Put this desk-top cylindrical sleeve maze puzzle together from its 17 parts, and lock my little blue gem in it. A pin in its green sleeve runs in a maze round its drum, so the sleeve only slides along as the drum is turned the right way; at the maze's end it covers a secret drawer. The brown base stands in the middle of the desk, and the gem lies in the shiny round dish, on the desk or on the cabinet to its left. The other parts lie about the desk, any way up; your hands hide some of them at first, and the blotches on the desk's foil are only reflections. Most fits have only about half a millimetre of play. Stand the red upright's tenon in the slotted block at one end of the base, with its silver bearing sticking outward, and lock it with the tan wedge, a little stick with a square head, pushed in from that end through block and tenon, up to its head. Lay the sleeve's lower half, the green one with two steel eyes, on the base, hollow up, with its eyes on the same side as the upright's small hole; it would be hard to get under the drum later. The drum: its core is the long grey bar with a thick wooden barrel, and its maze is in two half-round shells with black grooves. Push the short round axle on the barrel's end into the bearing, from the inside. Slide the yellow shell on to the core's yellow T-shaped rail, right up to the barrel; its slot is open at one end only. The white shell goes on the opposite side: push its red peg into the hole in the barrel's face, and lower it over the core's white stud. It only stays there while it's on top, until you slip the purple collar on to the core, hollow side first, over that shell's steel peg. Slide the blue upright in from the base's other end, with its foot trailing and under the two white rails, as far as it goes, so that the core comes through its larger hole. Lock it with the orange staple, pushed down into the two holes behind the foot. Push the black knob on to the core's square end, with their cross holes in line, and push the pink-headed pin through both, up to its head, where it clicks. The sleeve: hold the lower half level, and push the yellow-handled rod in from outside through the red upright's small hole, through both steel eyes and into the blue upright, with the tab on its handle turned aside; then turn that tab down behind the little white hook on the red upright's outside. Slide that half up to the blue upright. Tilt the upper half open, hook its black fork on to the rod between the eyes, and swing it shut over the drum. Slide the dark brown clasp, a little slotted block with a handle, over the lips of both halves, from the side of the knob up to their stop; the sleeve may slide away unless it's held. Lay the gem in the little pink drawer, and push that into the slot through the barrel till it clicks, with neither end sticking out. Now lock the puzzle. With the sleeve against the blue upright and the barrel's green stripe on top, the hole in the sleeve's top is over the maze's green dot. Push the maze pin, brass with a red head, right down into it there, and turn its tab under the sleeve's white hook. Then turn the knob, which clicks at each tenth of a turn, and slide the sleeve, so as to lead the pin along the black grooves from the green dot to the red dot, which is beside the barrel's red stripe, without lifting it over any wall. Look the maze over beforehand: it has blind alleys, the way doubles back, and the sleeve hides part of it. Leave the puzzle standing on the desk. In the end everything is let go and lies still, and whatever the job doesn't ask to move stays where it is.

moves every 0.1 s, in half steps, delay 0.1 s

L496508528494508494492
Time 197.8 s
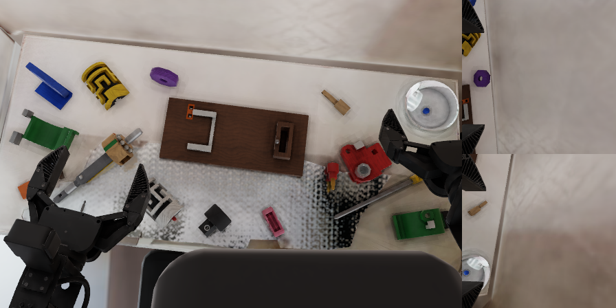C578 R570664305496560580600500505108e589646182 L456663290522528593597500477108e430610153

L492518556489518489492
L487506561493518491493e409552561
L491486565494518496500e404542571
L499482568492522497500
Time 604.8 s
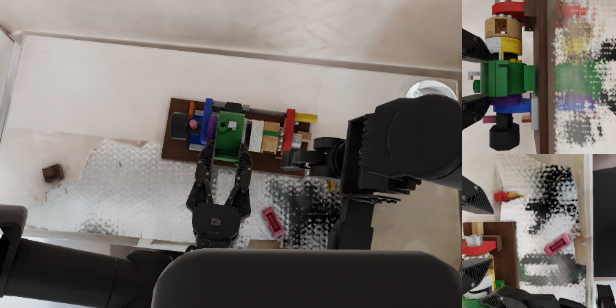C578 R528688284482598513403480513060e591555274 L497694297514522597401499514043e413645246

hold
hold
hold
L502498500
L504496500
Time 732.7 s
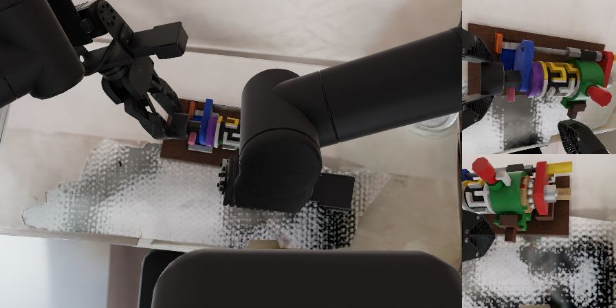C578 R504695281493597522485521403000e571593285 L474701304543583465489467406044e397615266

R500514498
R500514500
R502516500
R502516498e502528494
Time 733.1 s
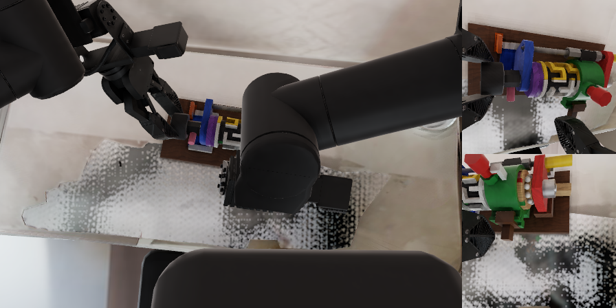C578 R504698281493597522485520403000e571596285 L474701304543583465489467406044e397615266

R500510498e502524494
R498504496
hold
hold
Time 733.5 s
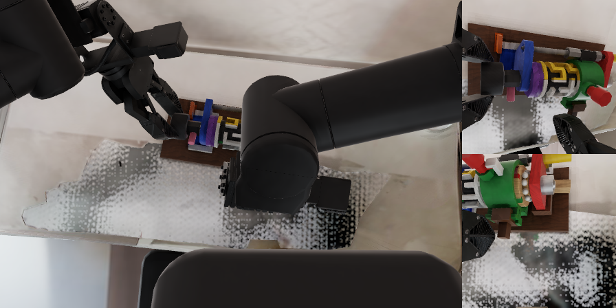C578 R504700281493597521485520403000e572599284 L474701304543583465489467406044e397615266

hold
R504498502
R510498503500500498500
R510496503
R510498503
R512498501
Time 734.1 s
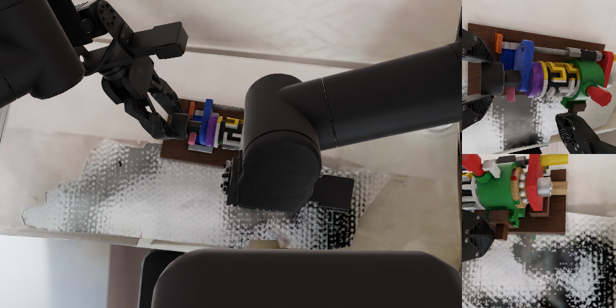C578 R505699282493597521485520403000e573599284 L474701304543583465489467406044e397615266

R512498499e514514495
R512500497e515516493
R504502496
R502500496
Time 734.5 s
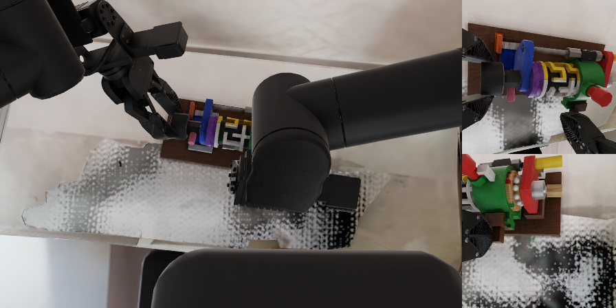C578 R507699282493597522485521403000e575601283 L474701304543583465489467406044e397615266

hold
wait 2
R504500496
R508500497
R506502498
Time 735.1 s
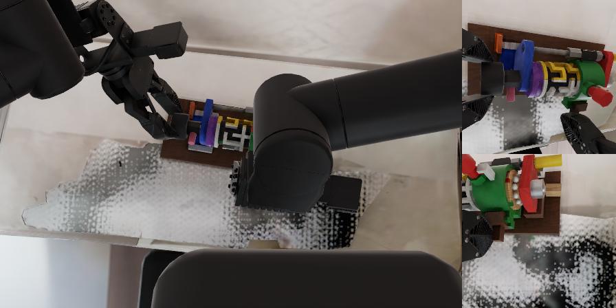C578 R508699281493597522485520403000e575601283 L474701304543583465489467406044e397615266

R504502498
R504502498
R504502498
R504502498
R504502498
R504502498
R504502498
R494502498
R482502497
R491468491500500498500
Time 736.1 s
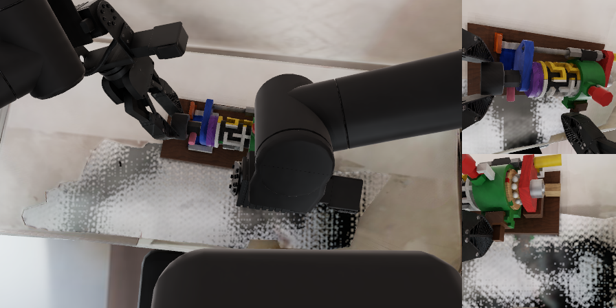C578 R507699281493597521485520403000e576600283 L474701304543583465489467406044e397615266

R503434488502500498500
R532448505512500497500
R559480515519502493500
R564500503515502493500
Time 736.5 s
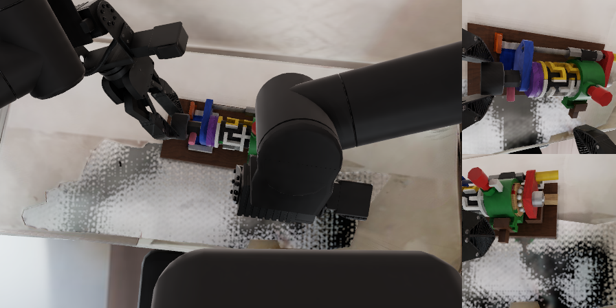C578 R511691280496596526485525404000e577596284 L474701304543583465489467406044e397615266

R562504507513502493500
R567506513515502493500
R561508515515502493500
R559512519513502493500
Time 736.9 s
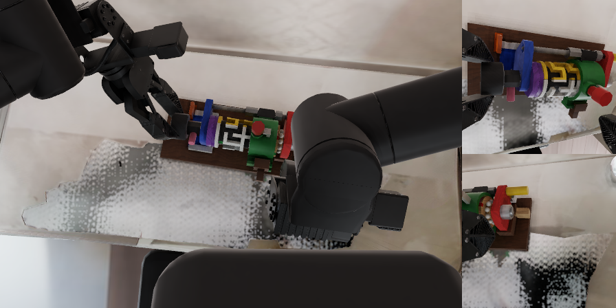C578 R524692282502593536485536408000e585595281 L474701304543583465489467406044e397615266

R560516527513502493500
R556516525510502495500
R552520526510502495500
R554526532511502493500
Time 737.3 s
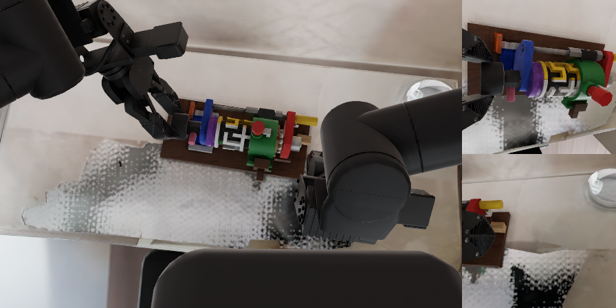C578 R536694288506589545486545412000e592596278 L474701304543583465489467406044e397615266

R540524521506502494500
R518528522
R500534526
R498532526
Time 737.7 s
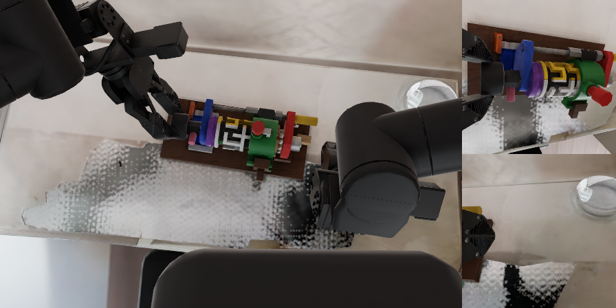C578 R542699294508587548486549414000e595598276 L474701304543583465489467406044e397615266

R497520512
R497516510
R495518514
R495518514
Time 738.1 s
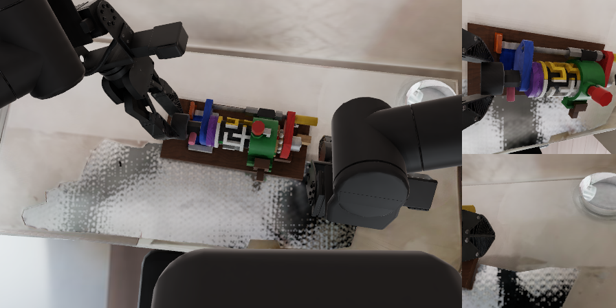C578 R542704297509587548486549414000e594600276 L474701304543583465489467406044e397615266

R495514510
R495512508
R495512510
R495512510
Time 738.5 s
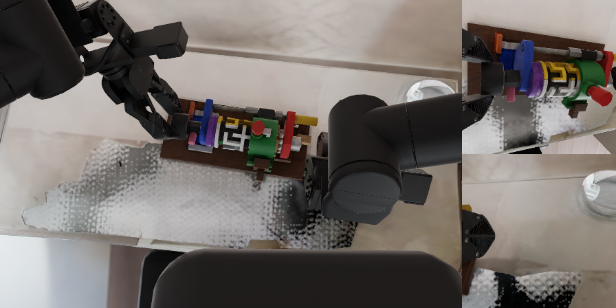C578 R542706299509587548486549414000e593601277 L474701304543583465489467406044e397615266

R495512510
R496508506
R496504502
hold
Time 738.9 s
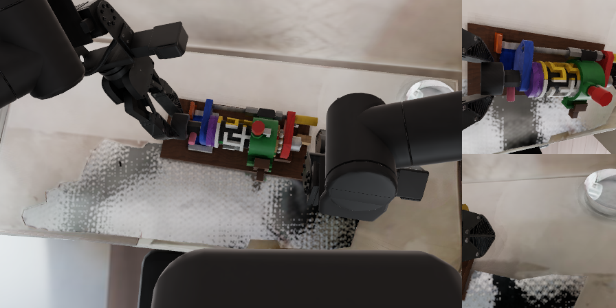C578 R541708300509587548486549414000e592602277 L474701304543583465489467406044e397615266

hold
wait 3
R496500500
R492500501
R490502501
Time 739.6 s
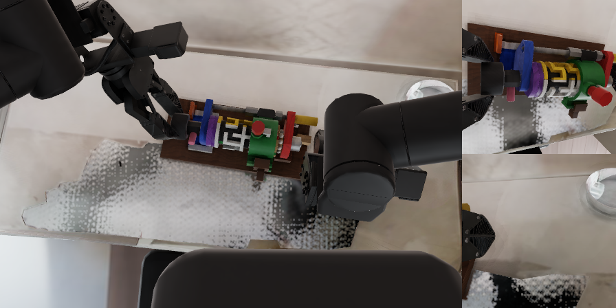C578 R541708300509587548486549414000e592602277 L474701304543583465489467406044e397615266

R490500503502500502500
R490500503
R490498503
R490498501
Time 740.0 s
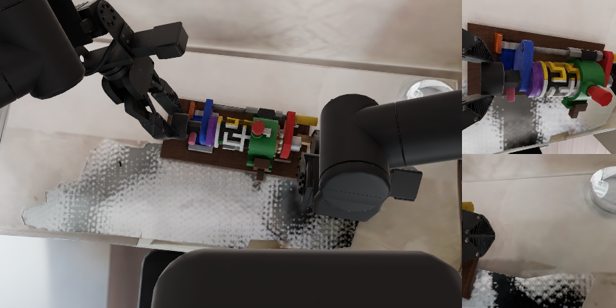C578 R539709300508587548486549414000e591603277 L474701304543583465489467406044e397615266

R490498503
R490498503
R490498503
R490498501
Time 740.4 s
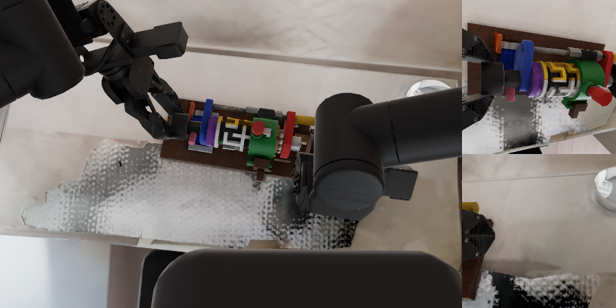C578 R537709301508587548486549414000e589603278 L474701304543583465489467406044e397615266

R488498503
R488498503
R500500500500500500500
hold
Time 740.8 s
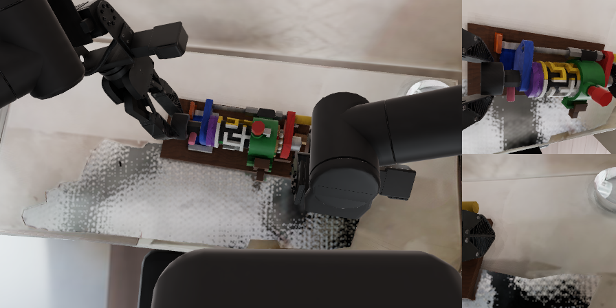C578 R537709301509587548486549414000e589603278 L474701304543583465489467406044e397615266

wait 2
R510498497
R521496494
R520470478
R509444467
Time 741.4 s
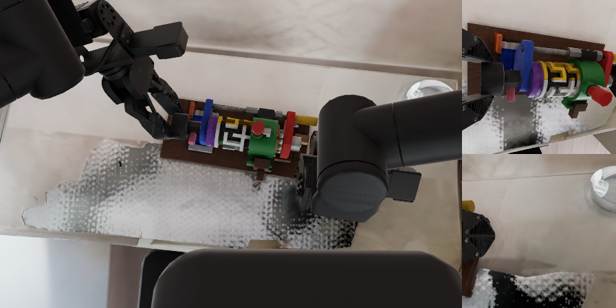C578 R540708299509587548486549414000e591602277 L474701304543583465489467406044e397615266

R494432469498500502500
R488430475494500502500
R477430486486498505540
R466430495479498508540
